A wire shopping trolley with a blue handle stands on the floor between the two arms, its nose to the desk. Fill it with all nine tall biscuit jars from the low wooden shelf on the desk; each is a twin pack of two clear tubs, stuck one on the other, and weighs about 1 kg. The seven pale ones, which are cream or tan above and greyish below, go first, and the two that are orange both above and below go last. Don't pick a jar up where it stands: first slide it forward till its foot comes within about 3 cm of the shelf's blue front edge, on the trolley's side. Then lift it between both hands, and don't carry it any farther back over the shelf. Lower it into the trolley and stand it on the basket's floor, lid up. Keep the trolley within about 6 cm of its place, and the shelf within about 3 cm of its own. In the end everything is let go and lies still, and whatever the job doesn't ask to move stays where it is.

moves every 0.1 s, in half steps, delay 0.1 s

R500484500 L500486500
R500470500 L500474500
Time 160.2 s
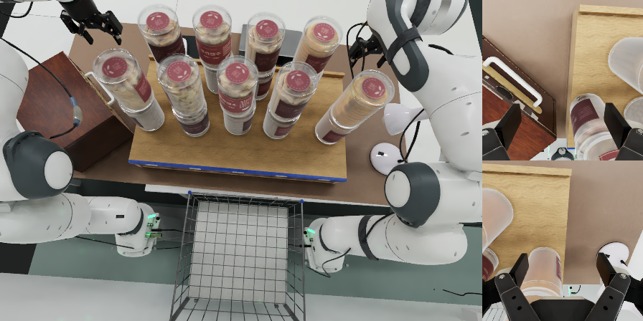C574 R612667380504600493600496498088e604606265 L401661390504600497600495496088e399606273

R500432500 L500440500
R500398500 L500412498
R494366503 L500386500500502500500
R488352505502496502500 L500372504
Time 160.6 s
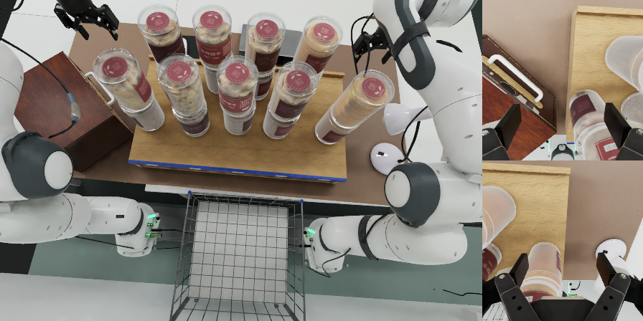C574 R612659379504600493600496497088e604606265 L401654389504600497600496496088e399606274

R467354508502492502500 L502374504500510498500
R445362508504488504500 L503380506500516498500
R426394508505484506500 L503408506500524498500
R416420507505482506500 L505432506500528496500
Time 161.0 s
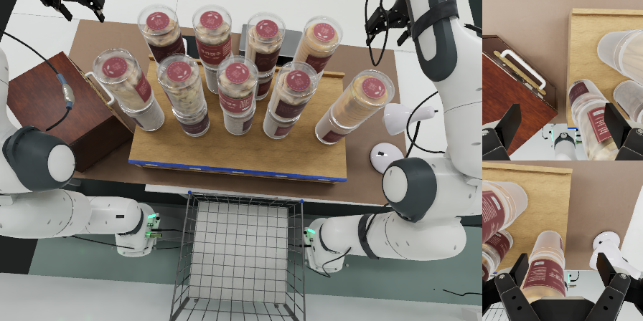C574 R608637376503600496600497500088e603607268 L401635386504600498600496492088e399607277

R414440503505480508500 L506450503500528496500
R436462505503486508500 L506468503500522496500
R434474499505484508500 L506476499501522494500
R425482494505484510500 L507482493501526494500
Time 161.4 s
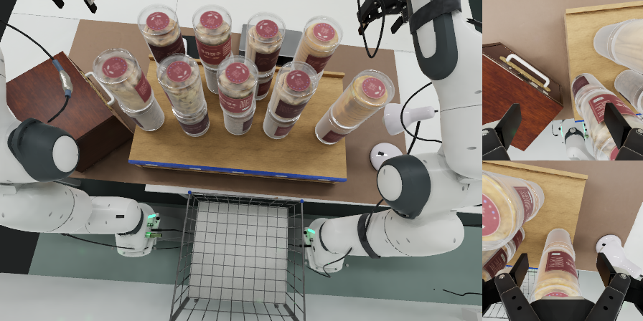C574 R596628376502600499600498508088e601608271 L401627386504600498598496481088e399608281

R410484489507480509500 L509484487501530492500
R428484489507484507500 L511486487499524494500
R426484484509484507500 L510490483501524492500
R421488478509482507500 L512492481501528492500
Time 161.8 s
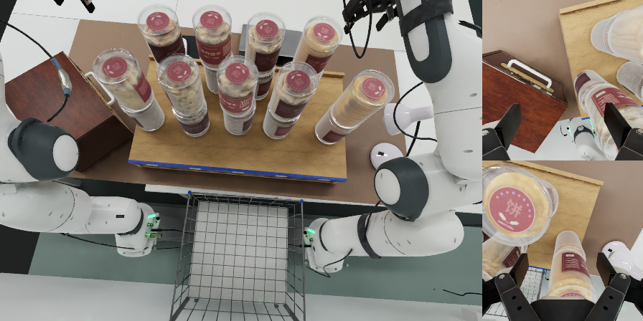C574 R585627376499600500599501515088e600608271 L401626385505600498595495469088e399608282

R409492473509480509500 L511492475503532492500
R429496473507484507500 L509494475501524494500
R428500469509484507500 L511494471501524494500
R424500470509484507500 L513498466501528492500
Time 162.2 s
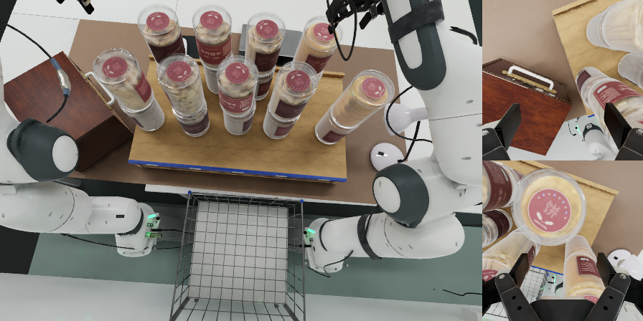C574 R573625375496600504597503524088e598607268 L401625385506600499590494458088e399608281

R414502467509482507500 L512500465501532492500
R434502469507484505500 L511500467501524492500
R430502467507484505500 L511500467503524492500
R426502468509484507500 L511500467503526492500
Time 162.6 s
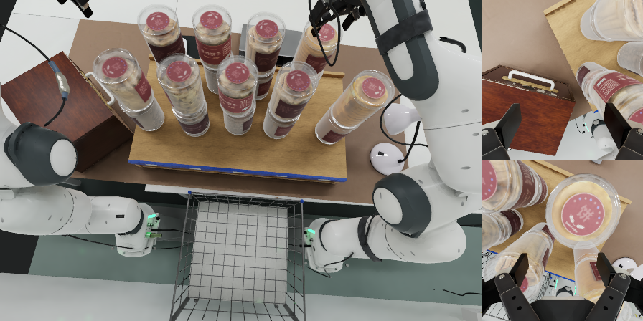C574 R562625372493600506595504531088e597606265 L402625383507600498584493447088e399607279

R414502467509480509500 L511500467503530492500
R435502471509484507500 L511500473503524492500
R432502469509484507500 L511502473505524491500
R428500469509482507500 L511502473505526491500
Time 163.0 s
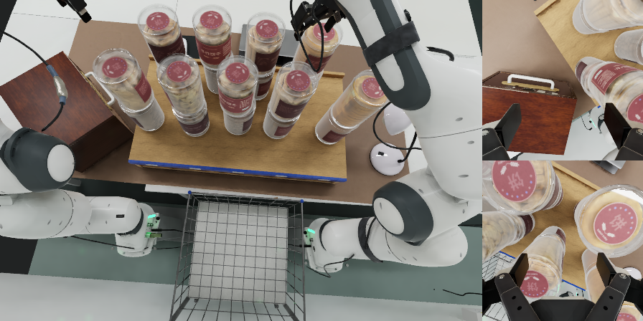C574 R550625370490599509592506539088e595605262 L402625380508600498577492437088e399607276

R416500467509480507500 L511502471505530491500
R435500471507484505500 L509500475505524491500
R433502471507484507500 L507500475505524491500
R429500471509482507500 L509500475505526491500
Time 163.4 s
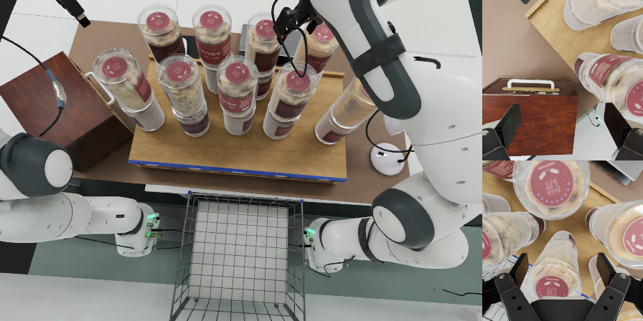C574 R539625368486598511589507546088e594605261 L403625377509600497569492428088e399606273

R416500469511480509500 L509502473507530491500
R437500471509484507500 L508502477505524491500
R434500469509484505500 L507502475505524491500
R430500469509482507500 L509500475505526489500
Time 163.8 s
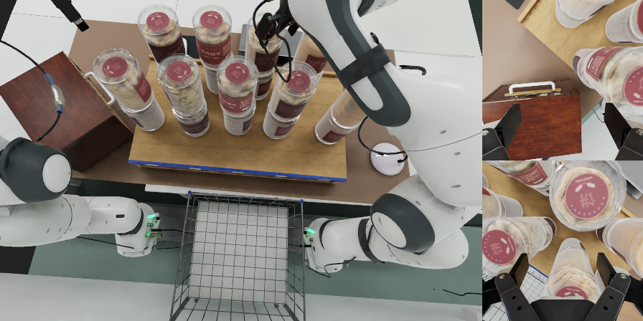C574 R527626365483598514584508553088e593605260 L403625375510599497559492420088e399606271

R418500468509480507500 L509500473507530489500
R437500475507484507500 L508500477505524491500
R433500475507484507500 L509500475505524491500
R427500480507482507500 L511500475507526489500
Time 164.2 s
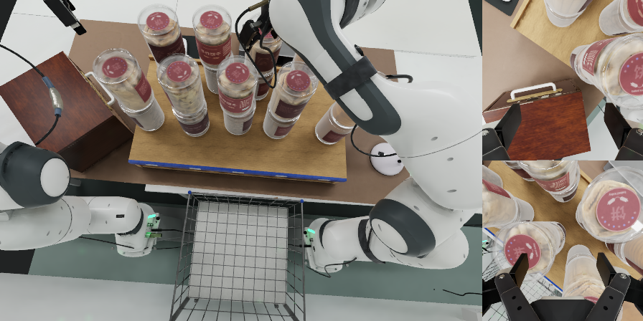C574 R516626362479597516580508560088e591605259 L404625373511599497549492413088e398605269

R413502477509480507500 L511502473507530489500
R430502481507482507500 L509502475505524491500
R424504486507482507500 L511502475505524491500
R420506488507482507500 L513502474505526491500
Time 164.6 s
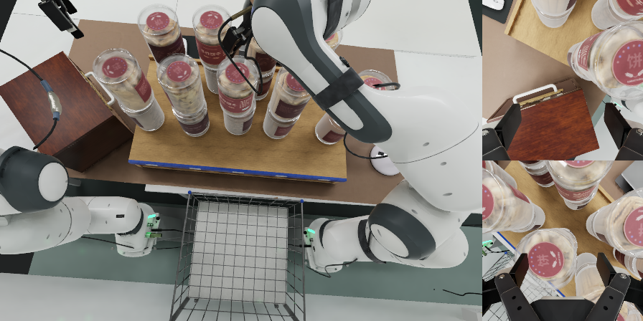C574 R505625359475595517575508566088e590605259 L404626371512599496538492408088e398605267

R408506488509480507500 L515502472507530489500
R427504492507482505500 L514502476505524489500
R425502492509482505500 L513502474505526489500
R421500494511482505500 L513502472505528491500
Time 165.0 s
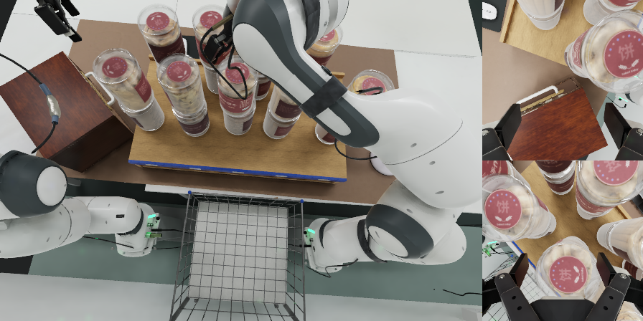C574 R494626355471594517569509572088e588606260 L404626369513599496526492404088e398605265

R409498494511480505500 L515504470505532491500
R427498498510484503500 L515504474505524491500
R424498500511482505500 L515504472505524491500
R418498503511482505500 L515506470505526489500
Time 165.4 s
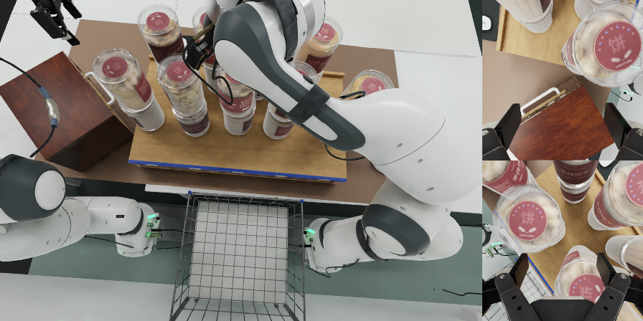C574 R483628352467593517563508577088e586607262 L405626367514599495514493401088e398605263

R407498498513480505500 L517508470505530489500
R426498500511484505500 L515506474505524489500
R420498500511482505500 L515508472505526489500
R418500501511482505500 L517508472507528489500
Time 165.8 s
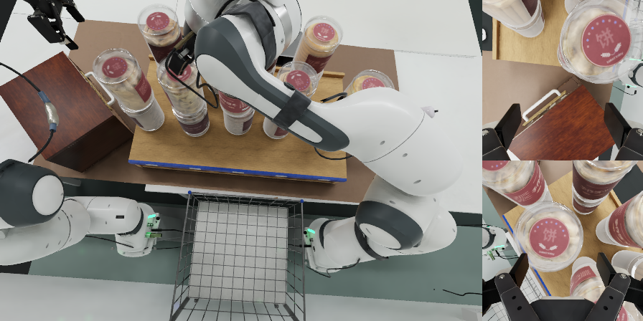C574 R472629350463591518557507582088e582609265 L405627364515599494502494400088e398604261

R405500498511480507500 L517510470507532489500
R422498500509484505500 L515508474505524491500
R420500500509482507500 L515508474507524489500
R416500501511482507500 L516510476507526489500
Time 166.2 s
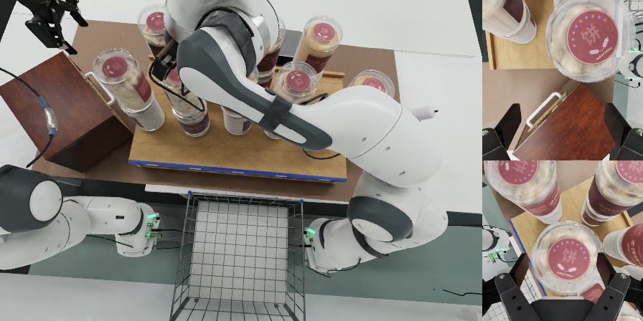C574 R461630348460590518550505586088e578611269 L405629362515599493490494401088e398604259

R411500499511480507500 L516510476507528489500
R421500498511484505500 L516510476507524489500
R428498500509486505500 L516508478505522491500
R438496505509488505500 L516506480505518491500
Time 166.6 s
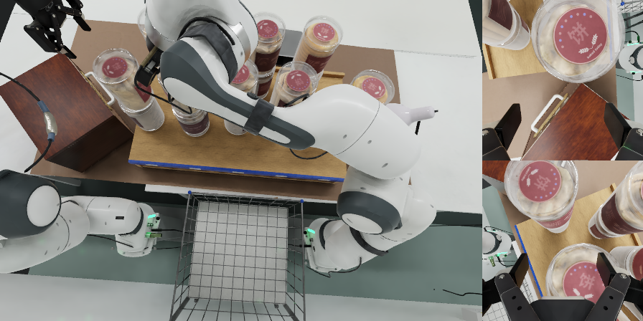C574 R450632346457588517543503590088e574614272 L406630360516598492478496402088e397604257

R446492506509488505500 L516506482505516491500
R452492505507490505500 L514504482505514491500
R458492506507490505500 L512504485505514491500
R464492506507492505500 L512504485505512491500
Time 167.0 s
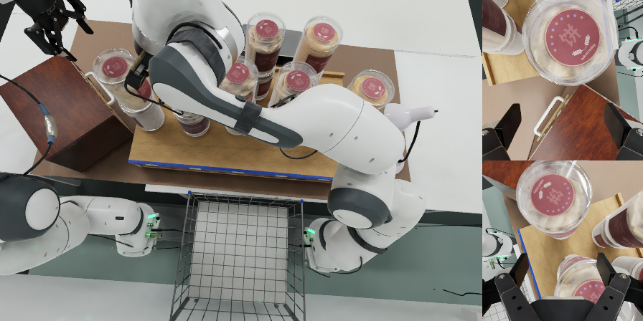C574 R444633345455588517539503592088e570617275 L406631359516598491472496404088e397604255

R466492506507492505500 L513502487505510491500
R468492505506492503500 L513502487505510491500
R468492505506494503500 L513502487505510491500
R470492505506494503500 L513502487505510491500
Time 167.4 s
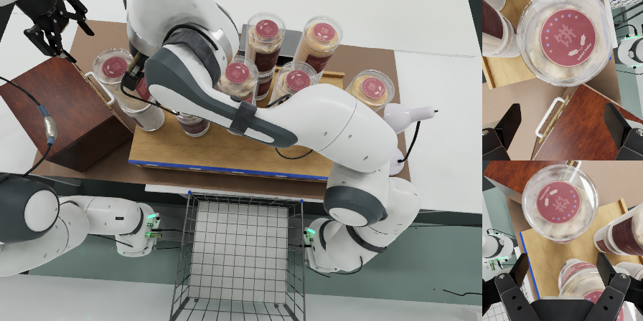C574 R441633345453587517537502593088e568619276 L406631358516598491469496405088e397604255

R477492507506496503500 L513502489505508491500
R483492508506496503500 L513500489505506493500
R487490509504496502500 L513500491505504493500
R489490507504496502500 L513500491505504493500
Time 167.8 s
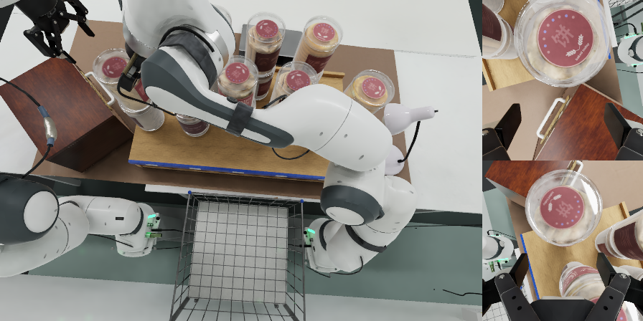C574 R439633345453586517536502593088e566620276 L406631358517598491467497406088e397604254

R489492507 L511500491503504494500
R490496505 L507500491504502496500
R494498503 L504500496
hold
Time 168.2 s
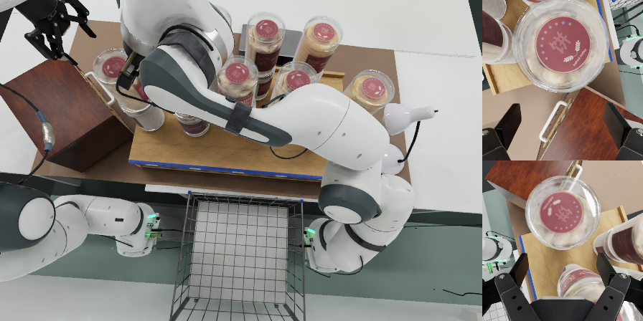C574 R437632346452586518535501594088e565621277 L408631356519598492465500406088e396605252

hold
R504498498
R504500498 L500500504
L500500504
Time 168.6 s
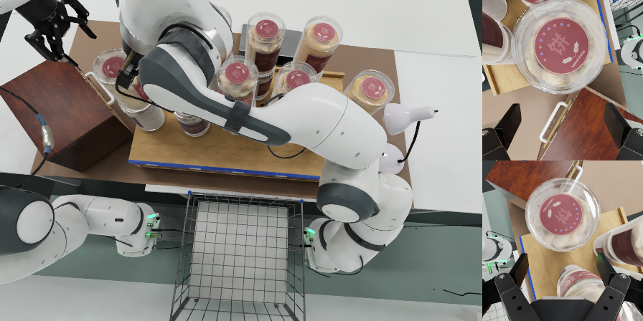C574 R437632346451586517534501594088e565621277 L408631356519598493465500406088e396605251

L500500504
L500500504
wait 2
R502514498 L498512504
R502528498 L499524506
R498550500 L500546504
R494566505 L502564502
R493572507 L505570493
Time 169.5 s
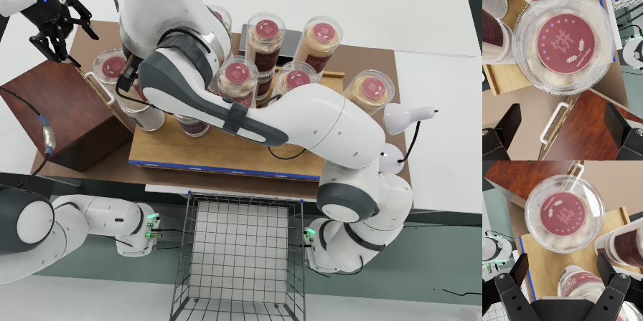C574 R436636346452586517534501594088e565621277 L408635357520598493465500406088e396605251

R495568507 L509566487
R498548504 L508546481
R497534506 L515530474
R493522509 L519518472
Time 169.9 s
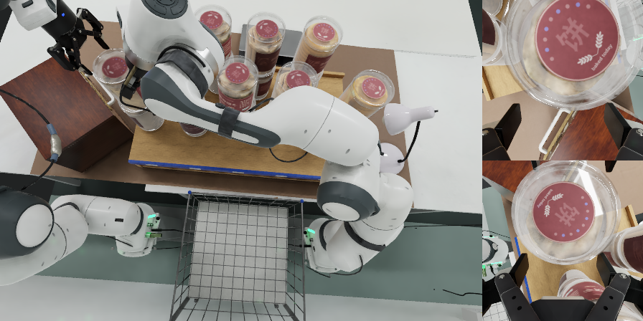C574 R433645346452586517533500594088e565621278 L410645358520598491465499406088e396605249

R489518511 L523514473
R489514511 L518508478
R485510514 L516504480
R483504512 L516500482
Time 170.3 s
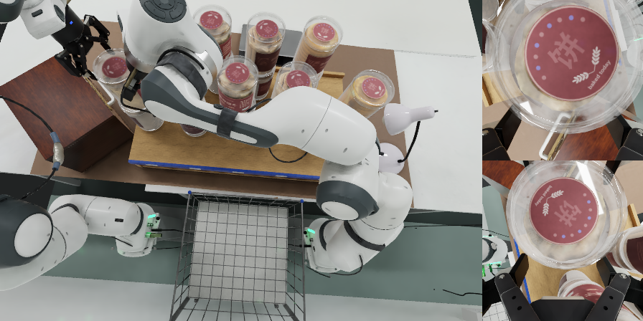C574 R433647347453587516533500594088e565622278 L412647356519598492463499407088e396605246

R479500514 L518498482
R475498515 L522498484
R476498517 L522498484500494500500
R480500516 L518498484500494500500
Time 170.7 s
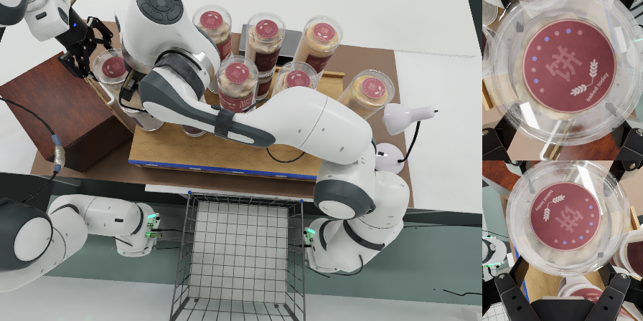C574 R431648347452586517533500594088e564623279 L414647355519598492462500407088e396605245

R483500512 L513498487500494500500
R487500507 L513498487500494500500
R488498505 L513498487500492500500
R490498503 L513498487500492500500
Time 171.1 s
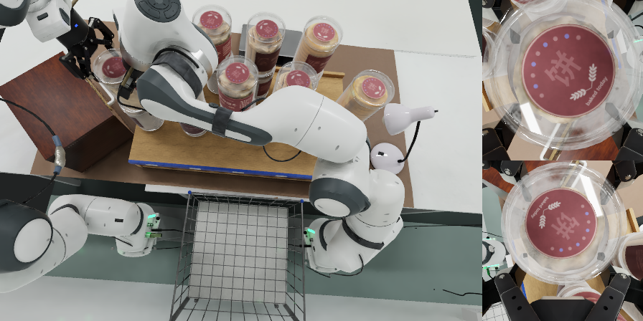C574 R430648348452586517533499594088e562625280 L415647355519598492462500407088e396605245

R490498503 L513498487500494500500
R492500501 L511498489
R492500501 L509498493
R492500501 L509498493
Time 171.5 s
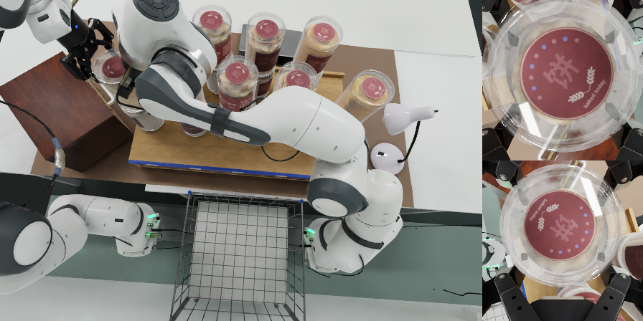C574 R430648349453586517533500594088e561625280 L415647354519598492464500407088e396605244

R492500501 L509498493
R492500501 L509498493
R492498501 L509498493
R492500501 L509498493
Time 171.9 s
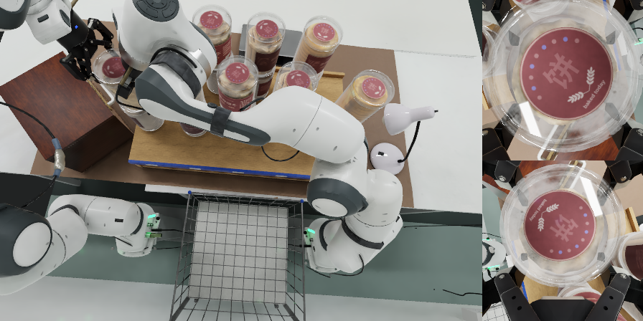C574 R430648349453586517534500594088e561625280 L415647354520598493465500406088e396606243

R492498501 L509498493
R492498501 L509498493
R492498501 L509498493
R492500501 L509498493
R492494503500502504490 L511494493498500500490
R490490503500502504490 L511490493498500500490
R489488493500500504490 L510486483498498500490
R488484485500496504490 L509484475496496500490
R486484467498492504490 L509484453494492501490
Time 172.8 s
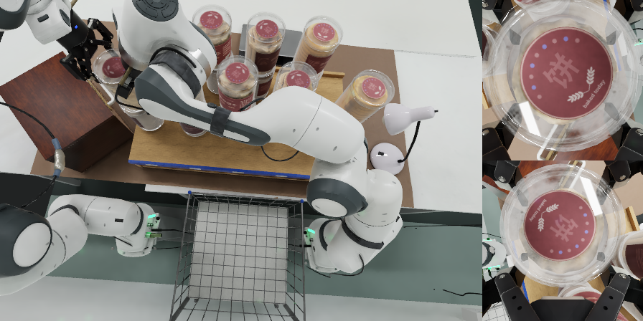C574 R430648348453587517535500594087e561626280 L415647354520598493466500406087e396606243

R485484449497488506490 L507484433492490503490
R482486425497482506490 L504486407492486503490
R482486407497476506490 L506486389494484501490
R485486397499474508490 L511486376496482500490
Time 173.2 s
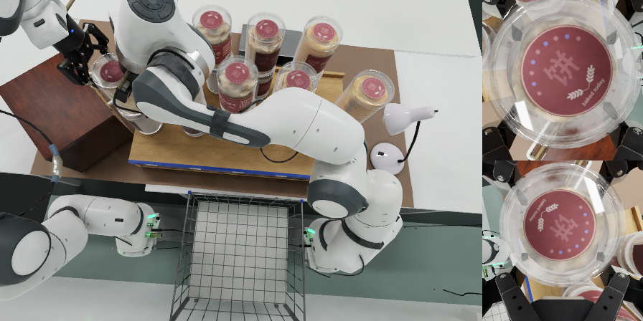C574 R429648344453587515532501595086e561625279 L413646349519598493472499404085e395607238

R490486390499472508490 L517486372496482500490
R492486390501472508490 L520486371498482500490
R493486394501472510490 L523488377498482500490
R493486398501472510490 L522488381500484500490
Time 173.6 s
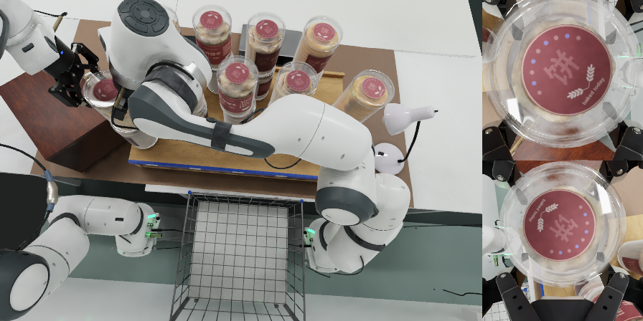C574 R427648330453588508521503598086e563621276 L411646333520598494483497401084e395611224

R491486400501474512490 L522486385500484500490
R489468415501480512490 L528470401500490498490
R486450427501484512490 L531452416
R491428439503490512490 L547430431
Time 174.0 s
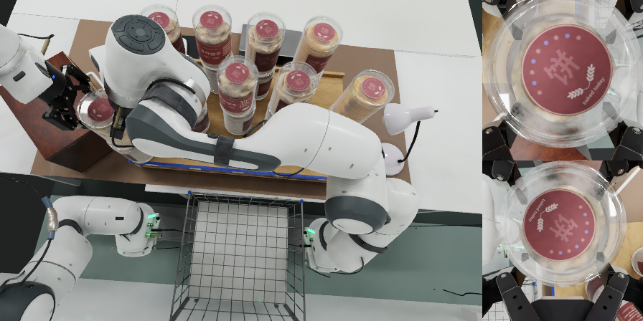C574 R427647317453588503512503599086e566618272 L410646319520598495493497400084e395618212

R498412446503492512490 L562414439
R520424442501494512490 L584426437500504498490
R537438436501496512490 L603442431500506496490
R538456442501498514490 L604460437499506494490
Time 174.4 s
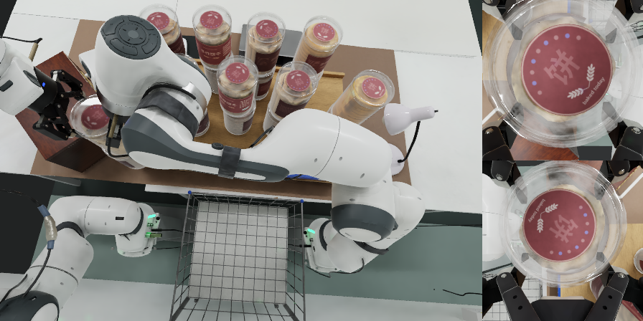C574 R429641310454589502509502600085e568615268 L412639311518598497495498400084e395621208

R548468437501498514490 L614472434499506492490
R553474434504498516490 L619478429501506492490
R544478441504498516490 L612482438501506490490
R548482439506498517490 L616486435503508490490
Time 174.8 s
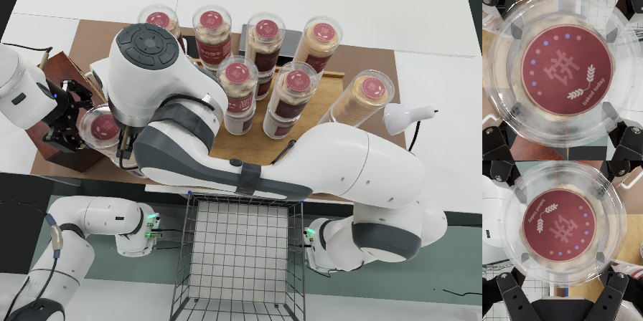C574 R438639302455589501508503600085e576609260 L421637304517599496496497400083e397624204

R549484434506498517490 L617488431503508490490
R542486441504498518490 L610490438501508492490
R548486441506498517490 L616488437503508492490
R552484438506500517490 L620488435503508490490
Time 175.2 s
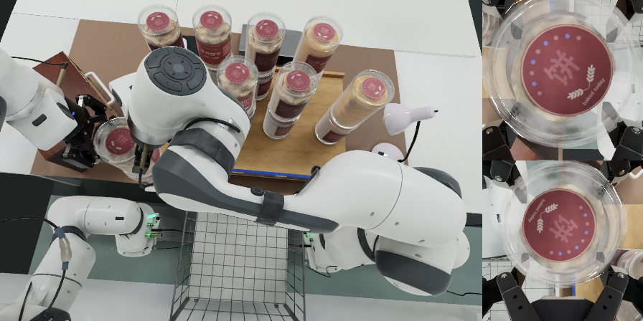C574 R447639294456590501508503600085e585605248 L430637295517599497496497400083e398628200

R544484445506500517490 L613488444503508490490
R546484441504500520490 L616488439501508490490
R550484438504498520490 L618488437501508490490
R542484443504498520490 L612488442501508490490
